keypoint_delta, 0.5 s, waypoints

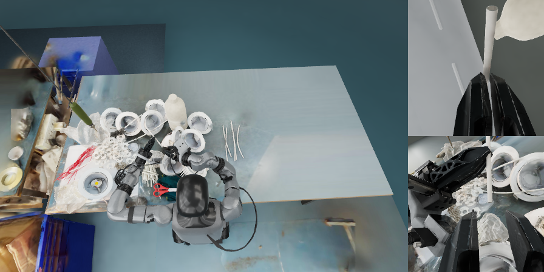R -175 932 408, -84 26 48, 54 28 79, 25. L -242 911 455, 46 -25 85, -35 83 43, 4. Camera 1151, 0 89 46, 100 0 0

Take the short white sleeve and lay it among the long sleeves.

R499488497502491510498492501 L510501500506496495503503499
